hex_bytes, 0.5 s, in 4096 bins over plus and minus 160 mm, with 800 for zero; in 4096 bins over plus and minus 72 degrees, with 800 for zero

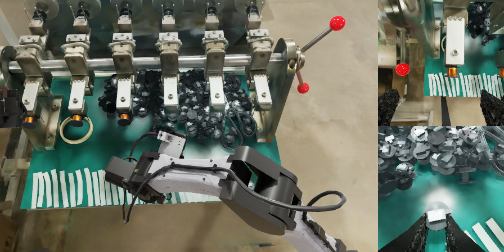R -28 802 368, 29 62 73, 93 -1 -37, 22. L -363 545 336, 0 89 45, 100 -2 5, 94. Camera 841, 1 87 49, 100 -1 0

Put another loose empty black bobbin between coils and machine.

95DC558628AE754780E45800800800800800800000
